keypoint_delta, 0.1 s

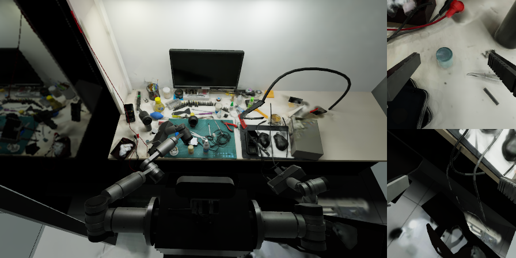R 432 1069 446, 1 82 57, 82 -34 47, 92. L -292 1144 725, -69 70 21, 31 1 95, 72. Camera 1200, -1 82 57, 100 1 0

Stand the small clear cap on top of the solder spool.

R500500500499500500499500500 L498505499492495492501496498
